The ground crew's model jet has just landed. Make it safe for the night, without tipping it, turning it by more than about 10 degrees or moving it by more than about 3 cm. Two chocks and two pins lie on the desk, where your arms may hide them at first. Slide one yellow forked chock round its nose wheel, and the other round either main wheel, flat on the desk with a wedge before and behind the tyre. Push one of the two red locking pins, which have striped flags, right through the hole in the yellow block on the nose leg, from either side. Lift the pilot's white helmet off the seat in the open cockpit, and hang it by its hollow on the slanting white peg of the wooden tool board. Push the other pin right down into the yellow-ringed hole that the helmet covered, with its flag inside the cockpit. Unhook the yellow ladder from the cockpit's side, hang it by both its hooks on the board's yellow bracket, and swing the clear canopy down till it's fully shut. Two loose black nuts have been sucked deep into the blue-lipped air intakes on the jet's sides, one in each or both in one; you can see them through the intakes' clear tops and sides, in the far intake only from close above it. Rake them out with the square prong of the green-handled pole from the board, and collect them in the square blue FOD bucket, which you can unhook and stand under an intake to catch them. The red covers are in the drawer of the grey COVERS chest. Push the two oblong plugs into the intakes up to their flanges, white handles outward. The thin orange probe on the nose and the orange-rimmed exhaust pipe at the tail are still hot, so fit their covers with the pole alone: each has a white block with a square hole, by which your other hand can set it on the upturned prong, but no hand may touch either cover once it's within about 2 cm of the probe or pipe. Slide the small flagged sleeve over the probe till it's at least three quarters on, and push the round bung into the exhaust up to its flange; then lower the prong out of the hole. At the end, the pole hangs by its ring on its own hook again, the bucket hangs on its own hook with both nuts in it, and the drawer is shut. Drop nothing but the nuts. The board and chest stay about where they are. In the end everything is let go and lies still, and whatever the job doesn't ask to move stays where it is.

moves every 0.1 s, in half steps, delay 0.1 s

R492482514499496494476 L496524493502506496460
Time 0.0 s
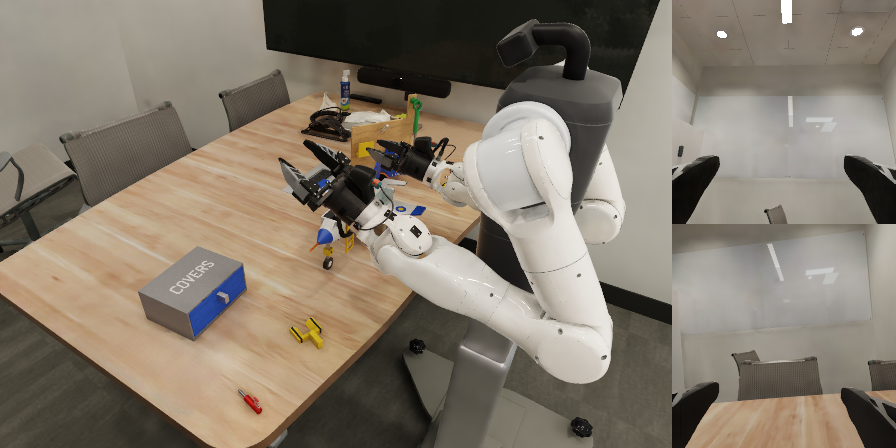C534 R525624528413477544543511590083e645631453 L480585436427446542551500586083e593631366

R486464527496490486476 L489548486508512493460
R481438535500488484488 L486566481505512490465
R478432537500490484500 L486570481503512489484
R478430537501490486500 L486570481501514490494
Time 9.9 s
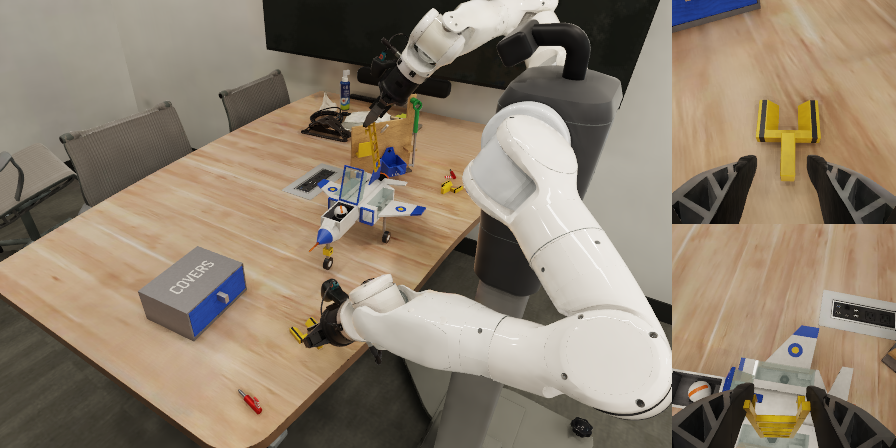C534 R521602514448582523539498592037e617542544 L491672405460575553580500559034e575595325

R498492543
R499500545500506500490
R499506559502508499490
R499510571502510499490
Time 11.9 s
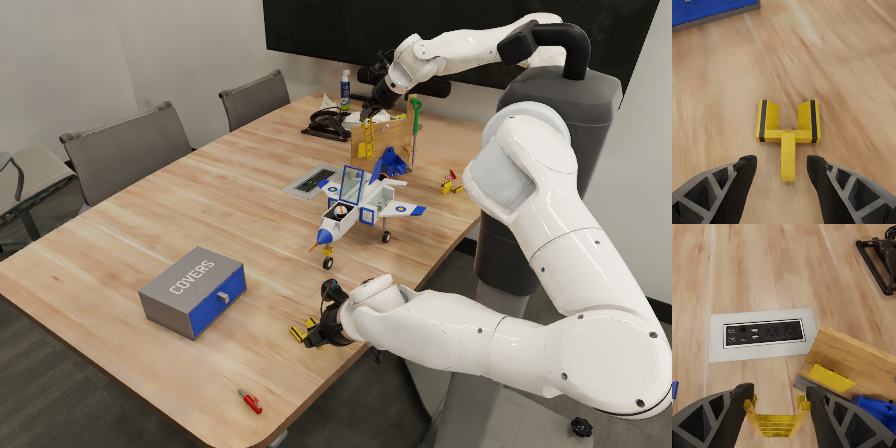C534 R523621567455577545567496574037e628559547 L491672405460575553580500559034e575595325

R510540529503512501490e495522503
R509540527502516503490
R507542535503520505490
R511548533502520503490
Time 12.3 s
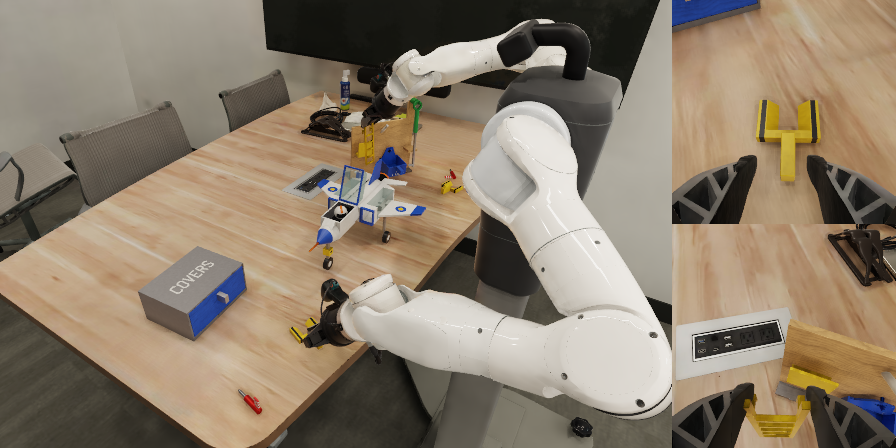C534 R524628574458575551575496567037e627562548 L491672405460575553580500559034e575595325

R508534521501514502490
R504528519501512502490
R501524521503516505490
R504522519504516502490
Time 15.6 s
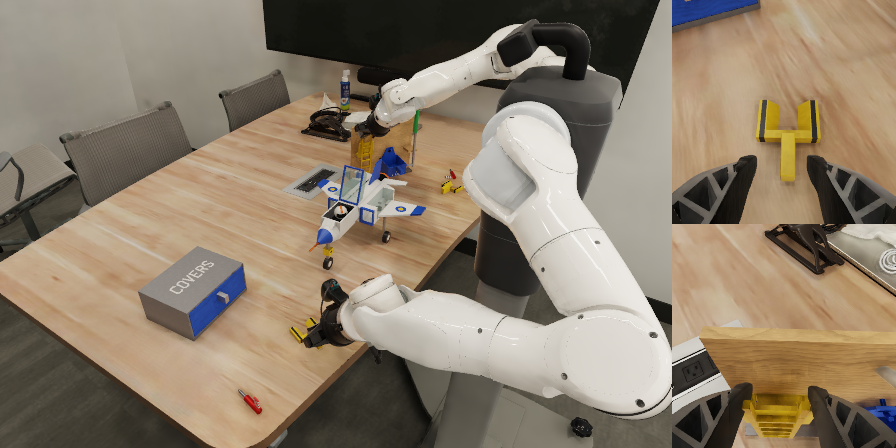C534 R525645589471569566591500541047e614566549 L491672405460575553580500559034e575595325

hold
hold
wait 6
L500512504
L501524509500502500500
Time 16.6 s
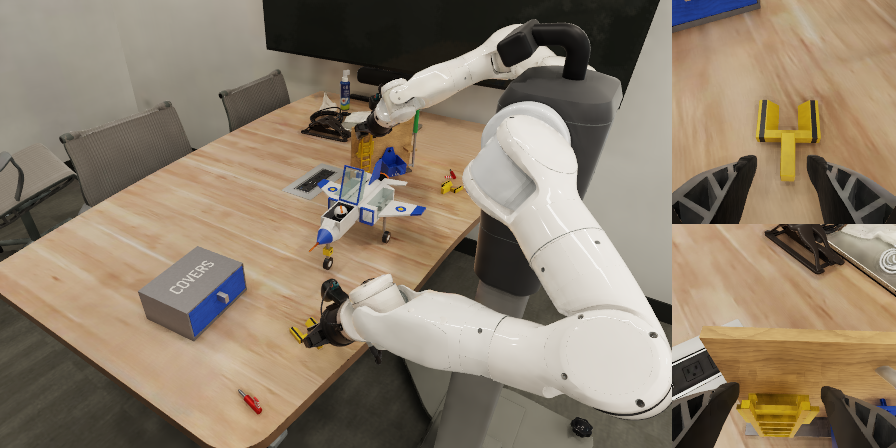C534 R525645589471569566591500541056e614566549 L492672406460575554580500559034e574596325

L496530509
L492530510
L494518506
L496514505
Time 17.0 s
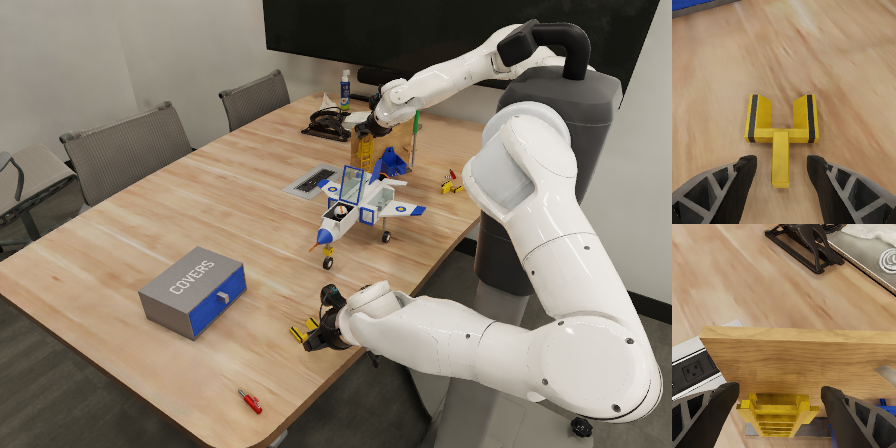C534 R525645589471569566591500541056e614566549 L491678408461575554581500559034e571598326

L492516507
L492518507
L495510503
L497508502
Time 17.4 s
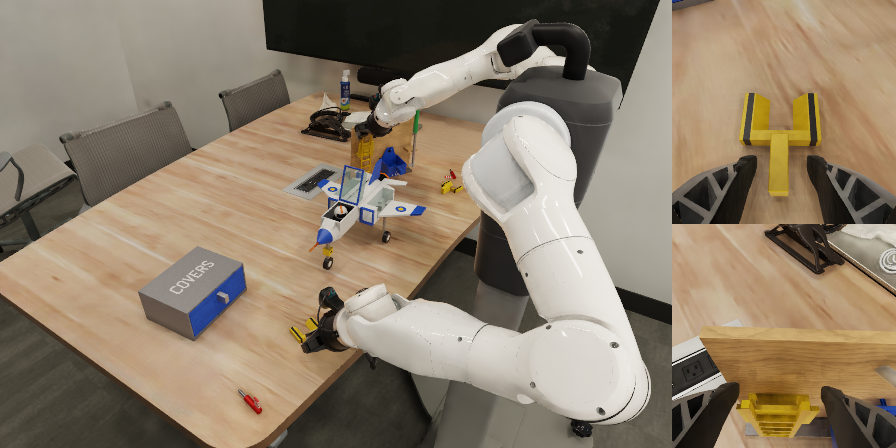C534 R525645589471569566591500541056e614566549 L490681409461575554581500559034e569600327

L495510503
L493512504
L493512504
L495510503
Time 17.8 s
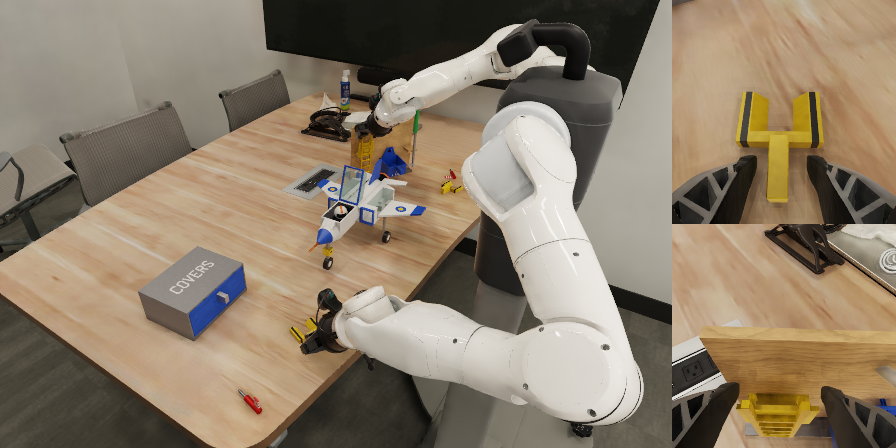C534 R525645589471569566591500541056e614566549 L489683410461575554581500559034e568602327

L497506499500500500466
L497502499500500500466
L497500499500500500482
L500500500500500500489
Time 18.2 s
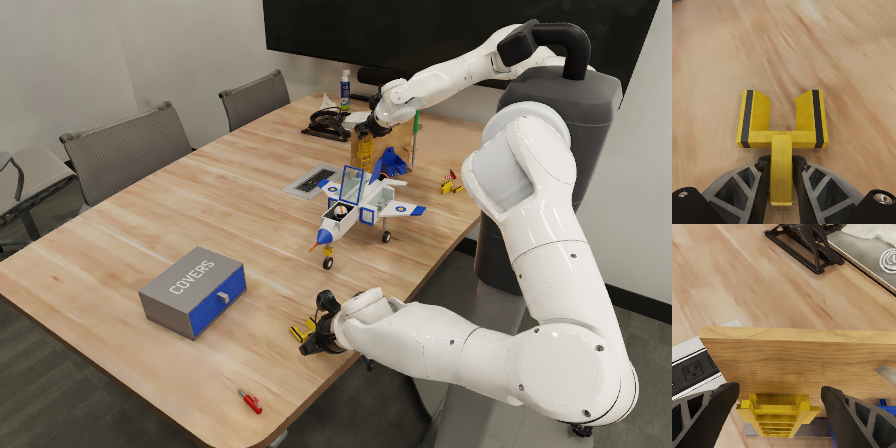C534 R525645589471569566591500541056e614566549 L489684410461575554581500559012e567603328

L500502500500500500489
L500502500500500500489
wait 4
R508482483 L501476502501500497490
R516466469 L501452502503500493490
R532474460501500506476 L501442518507500484490
R546488456504504514476 L503448528509500476490
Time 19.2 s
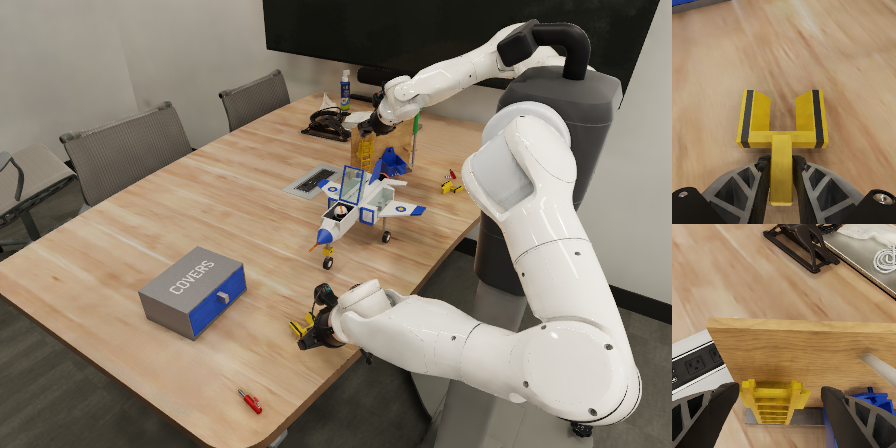C534 R528641585470569566592500540051e618566549 L489678411465576555580495559012e567601327

R541502463502504511488 L499458526508500483490
R541512468499506510500 L503466536506498487490
R555518471498510513500 L512466551506496482490
R564528466497512511500 L513460560508496483490
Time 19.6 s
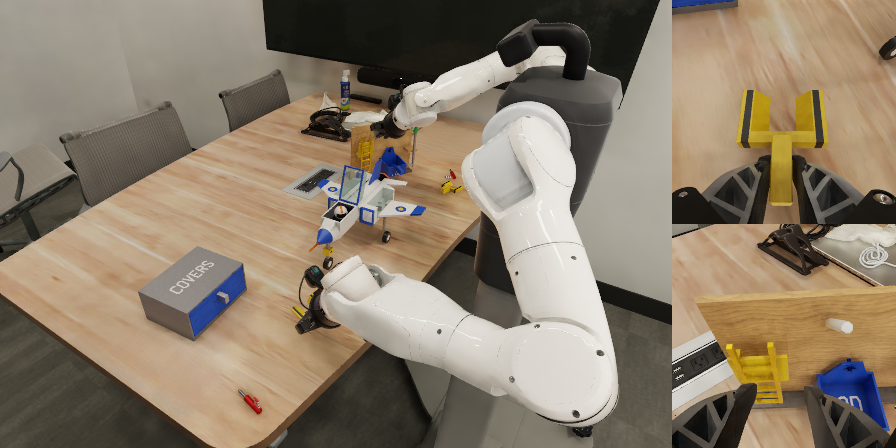C534 R537641579467564569593509536034e628568548 L490670417475578558577480560012e563603328

R542520477499508505500 L508474540505498490490e468498501
R541522480495508503500 L513480541501498495490e467494499
R557526482494516506500 L527482552499496491490
R568532477494518506500 L532476565504496491490
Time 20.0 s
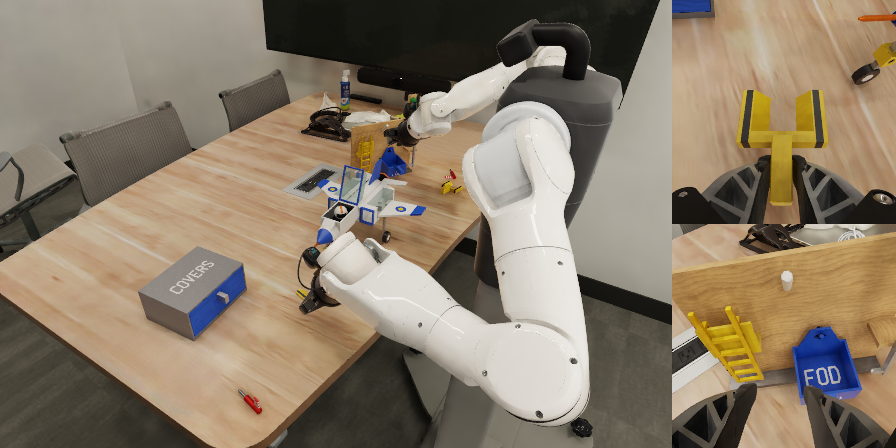C534 R547645574469564571595516528034e636570546 L493666427480578559573472562012e558607330

R543522483495512503500 L517482543e477514512
R542524488494514501500 L523490545499496498490e473506509
R550526490492520502500 L532498553495492499490
R560534487491522501500 L545494566499494498490
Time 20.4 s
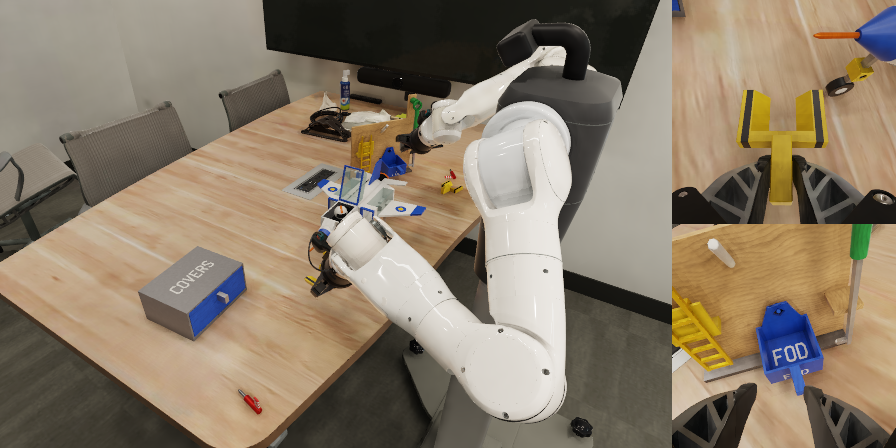C534 R556649572473565571596520518034e641572545 L497664435480579558570470565012e554612334

R537520492496514500500 L526492543e481512514
R534520494495514499500 L526502538499494503490e473504509
R539522495493520500500 L530518545494488509490
R545526494490522499500 L546518561495490508490
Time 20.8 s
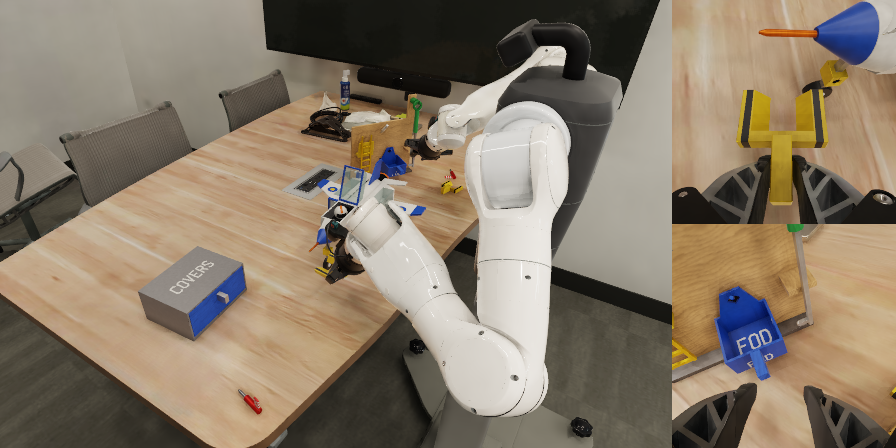C534 R565654570482568571598522504034e643572544 L503664445476580555566472570012e552618340

R528516497495514499500 L527508540498494504490e482520528
R528514500493516497500 L521520534498492508490e481516526
R536520497491524496500 L516538537490486518490
R532518499493524497500 L530542542491486512490
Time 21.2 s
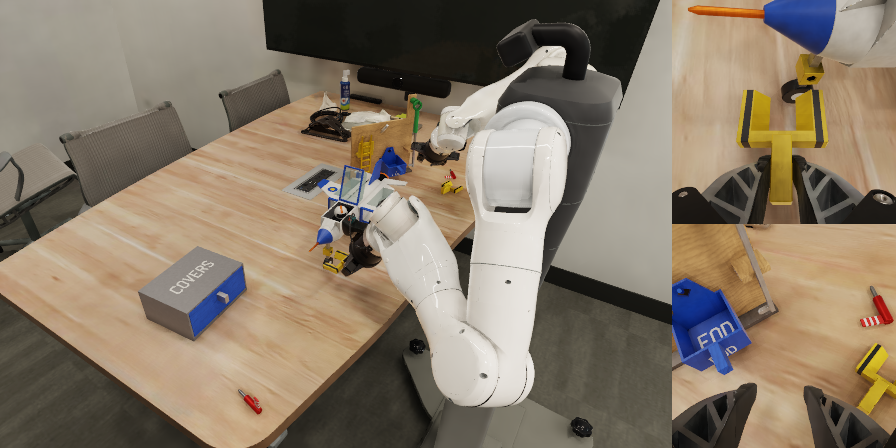C534 R573658569494573568597520487034e643573544 L509669455464580548561481577012e552627350

R532518499492526495500 L513544537492484517490
R535522500490530495500e489508505 L503552528489482521490
R520512502493520497500e494510501 L504536519491490512490
R521514499493522497500 L501526509495494510490
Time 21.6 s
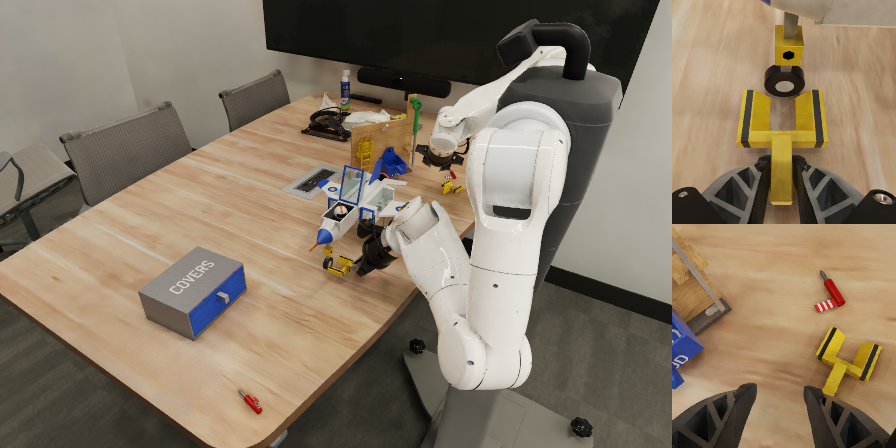C534 R580662568509577564593516467034e640573545 L512678462449577538553494584012e557635362

R527520498490532495500 L491524508495490515490
R525522503490534492500 L499520505495494508490
R520520506491532494500 L499506503
R512512504495520496500
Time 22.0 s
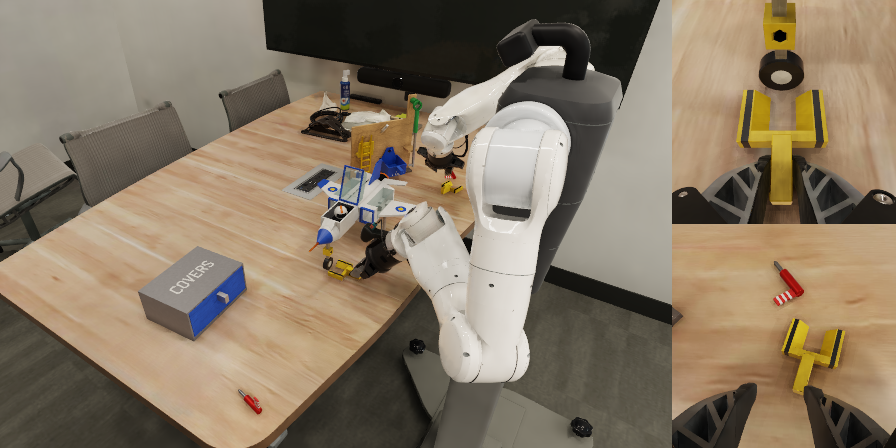C534 R585666568523580556586511449034e637574546 L511683463443575533550500587012e558637366

R508510505497516495500
R508512502494518494500
R508512505495518496500 Le515502502
R507510503495516496500 Le515502502
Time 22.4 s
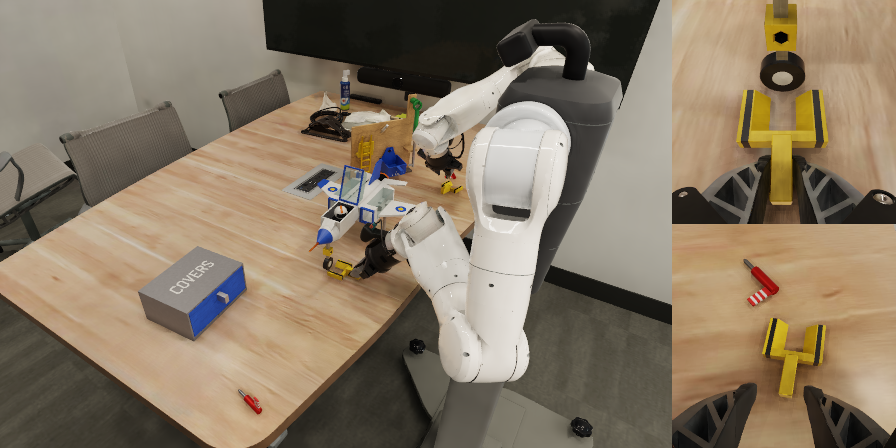C534 R587669568535581547576505436034e632575547 L511682463442574533549500587012e558637366

R507510503495516496500
R505512504495516496500
R505510504497512495500
R501504502499506498500
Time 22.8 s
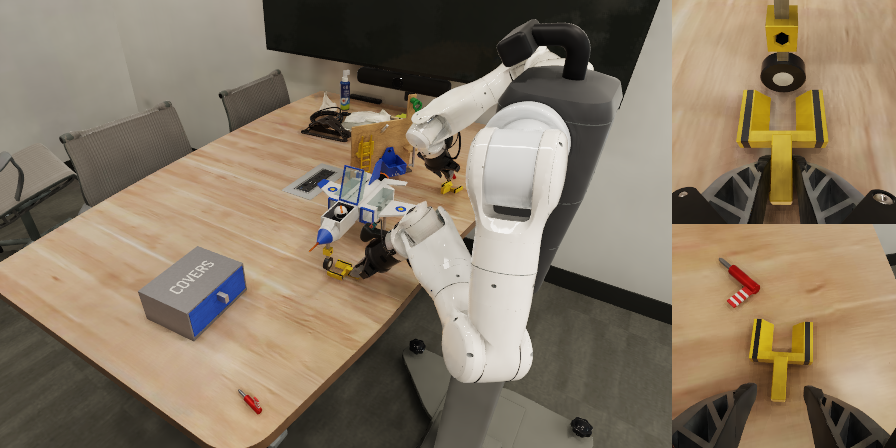C534 R589671569542581540569500428034e629576548 L511682463442575533549500587012e559637366

hold
hold
hold
hold
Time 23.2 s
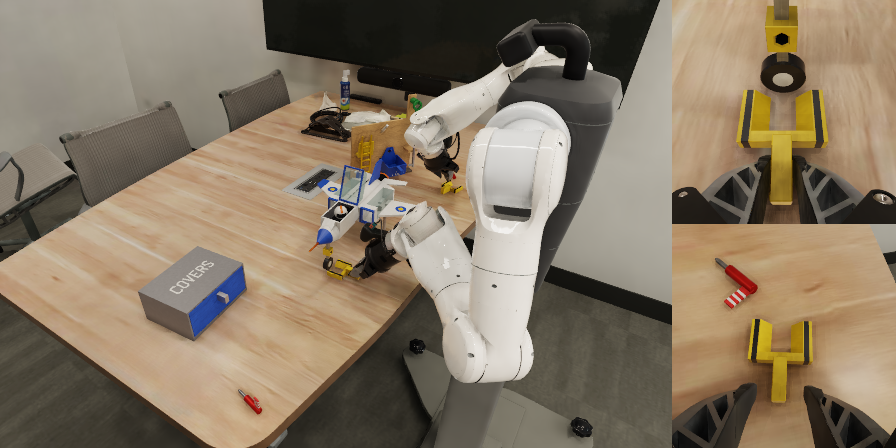C534 R589671569543581539568500427034e628577548 L511682463442575533549500587012e560637366

L495504503
L489506505
L484504508
L481502511
L481500511
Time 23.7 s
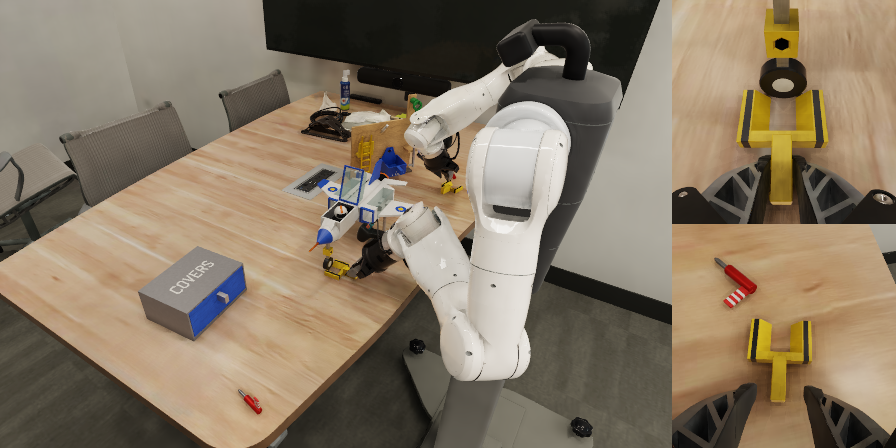C534 R589671569543581539568500426034e628577548 L508683465442575533550500587012e559638367

L482500509
L485500507
L488500507
L488500507
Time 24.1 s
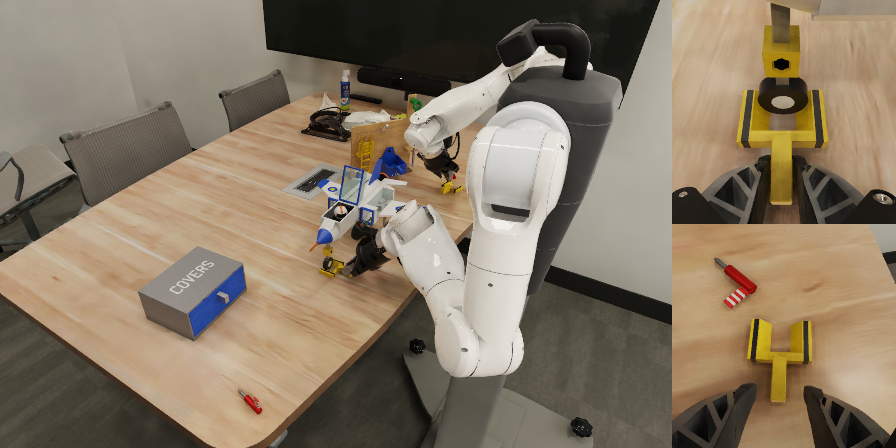C534 R589671569543581539568500426034e628577548 L505683466442575533550500587012e557638370

L486500508
L489500505
L495500503500500500520
L498500501500500500520
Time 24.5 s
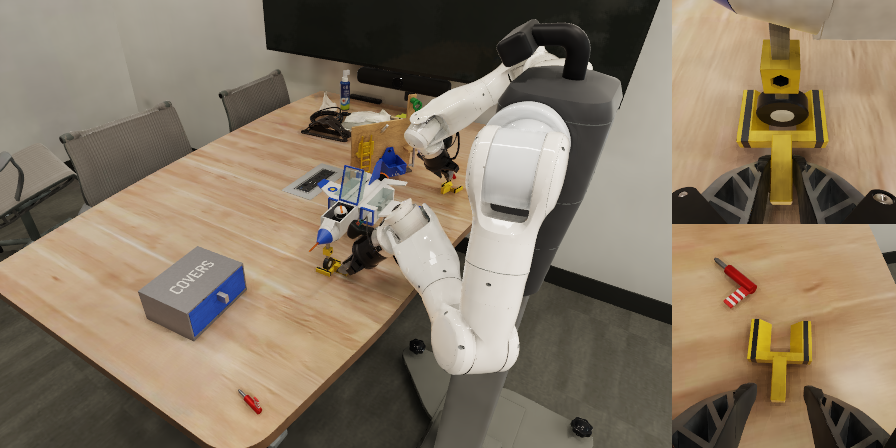C534 R589671569543581539568500426034e628577548 L503683467442575533549500587014e556639371

L500500500500500500515
hold
hold
hold
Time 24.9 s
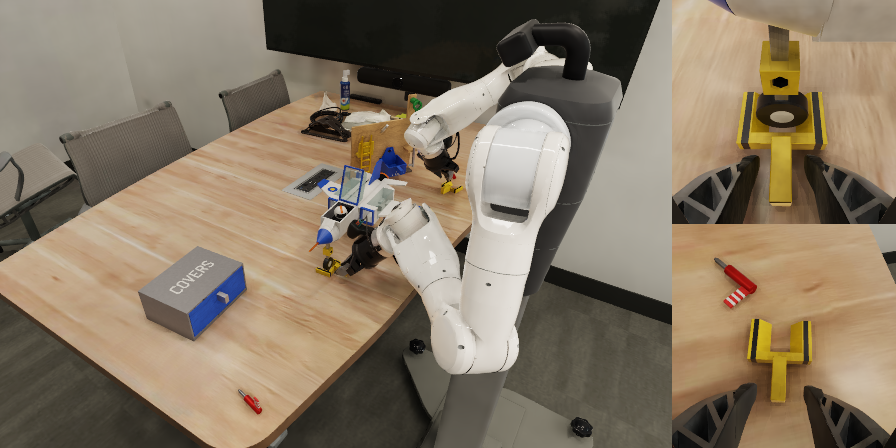C534 R589671569543581539568500426034e628577548 L503683468442574533550500587030e556639371

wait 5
R504512502
R506526506498500501500
R508530505497500502500
R508530505498500504500
R508528505
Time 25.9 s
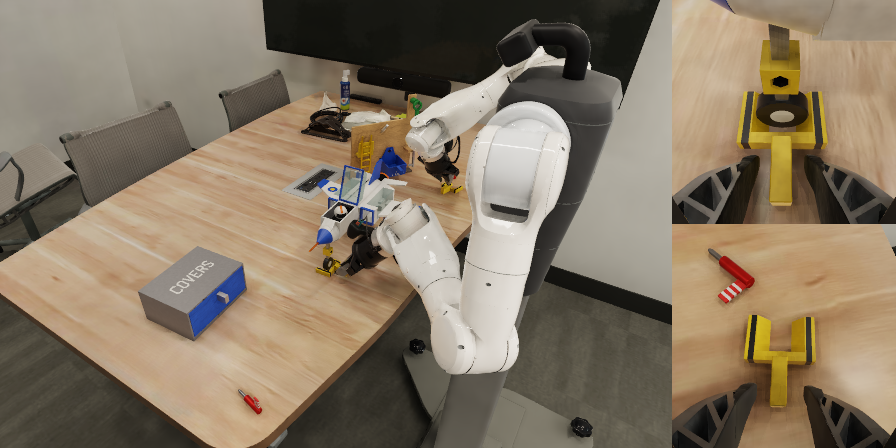C534 R590676570542583538568500426034e628578548 L503683468442575533550500587030e556639371

R508524505498500501500
R504518502
R501510502
R500510500498500501500
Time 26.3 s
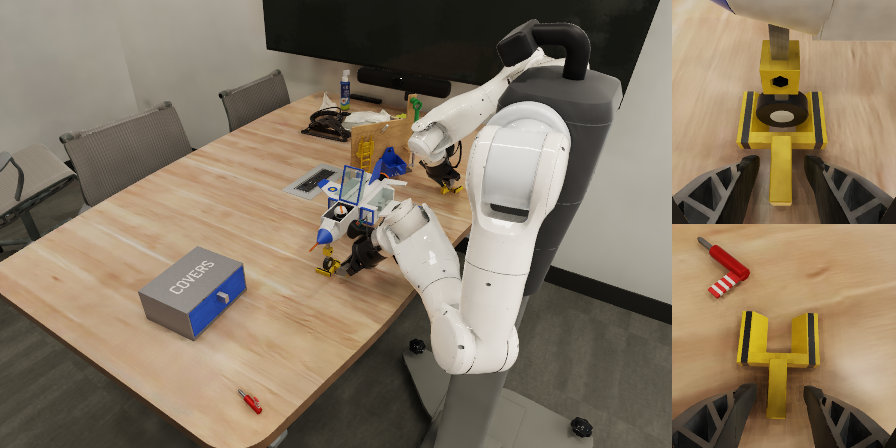C534 R591680571541583537567500426034e629580547 L503683468442575533550500587030e556639371

R500512500
R501514502498498501500
R501516502
R501510502
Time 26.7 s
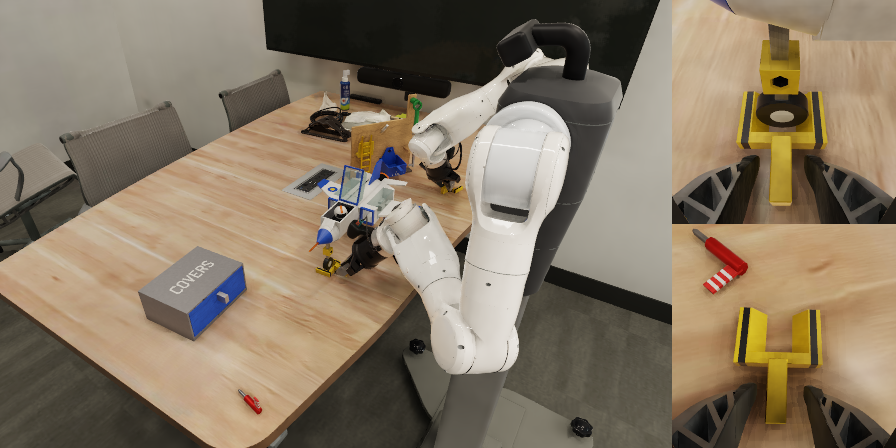C534 R592683571540584537567500426034e629581547 L503683468442575533550500587030e556639371

R500504500498500501466
R497502499498500501466
R499502498498500501482
R499502498500498500489
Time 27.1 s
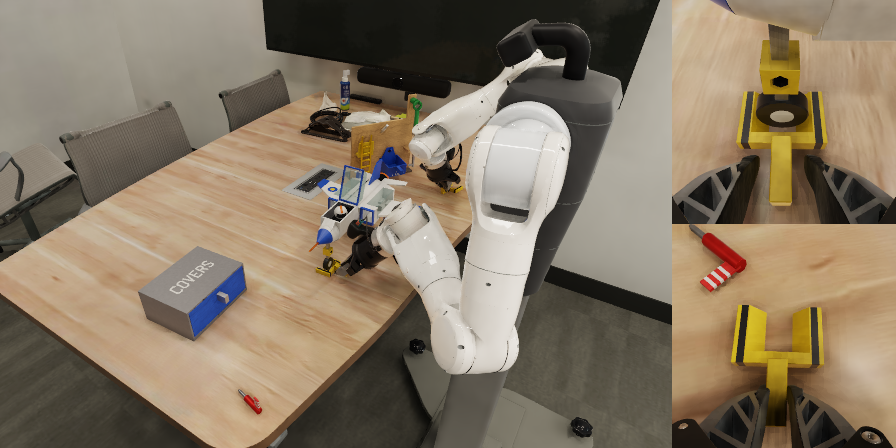C534 R592684571540584536567500426012e629581547 L503683468442575533550500587030e556639371

R499500498500498500489
R499500498500500500489
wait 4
R499480498498494501490 L514484492
R499460498498490501490 L527466483
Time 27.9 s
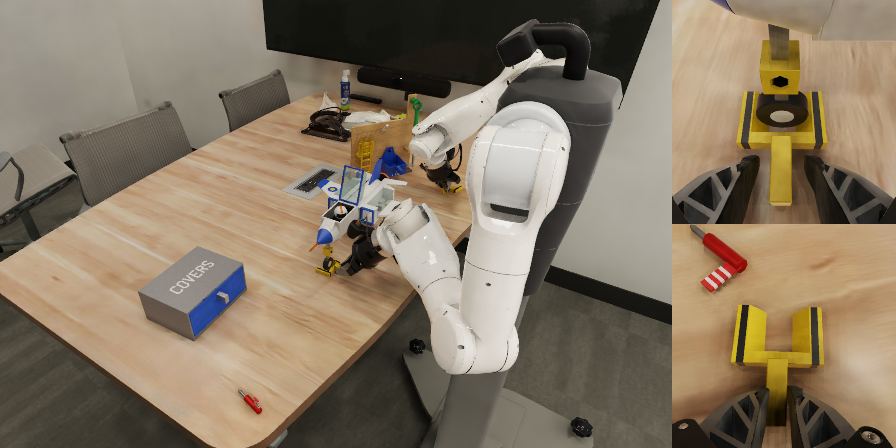C534 R592683571540584536568500427011e630581547 L503683467442574533549500587030e556638370

R494460501499478505490 L514462468502502496500
R490472499499466510490 L493464453503504493500
R495482496500468507490 L470470443503504493500
R494486494499474505490 L467478445503504493500
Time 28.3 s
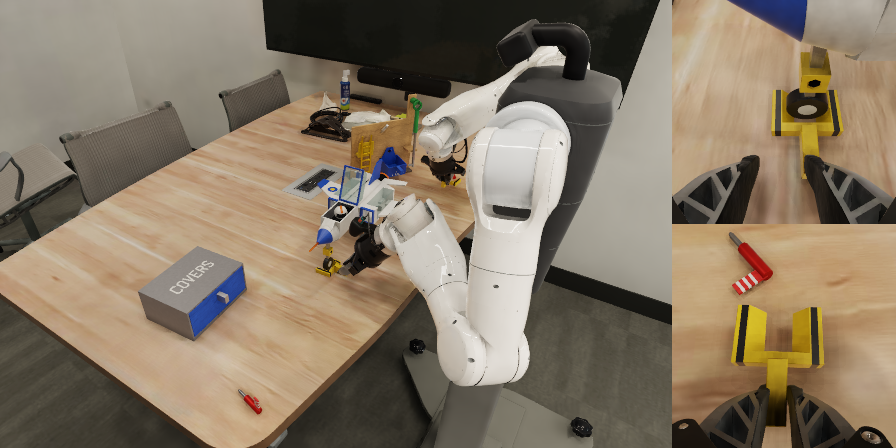C534 R591677571529586542580502440011e637577546 L504676459445576535551497586030e557635363

R493488497499476505490 L463482447501502495500
R493490497501476506490 L468484447504502495500
R494492494501476506490 L465486442503502498500
R493494492499476505490 L464488440501502497500
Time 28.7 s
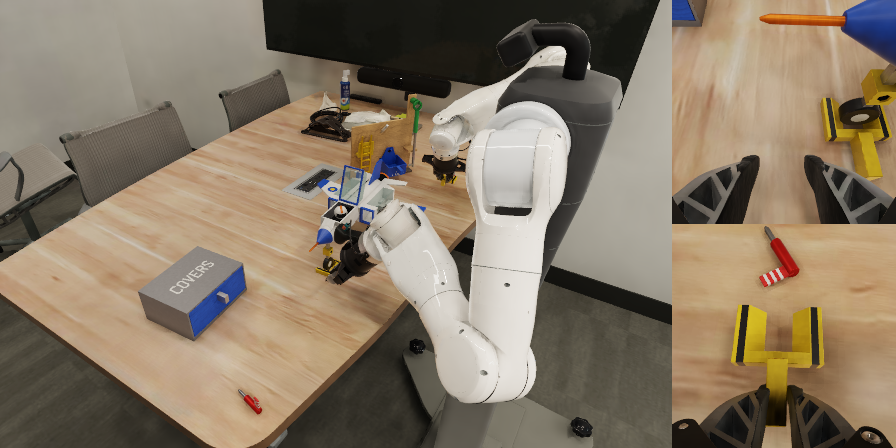C534 R589675569517587546590505456011e644575543 L497673448449578537553493585030e554628351

R498496497499488503490 L479490466
R498496497499486503490 L480492463503502501500
R492494495500478504490 L476494449
R496496493500476504490 L465492435502502499500
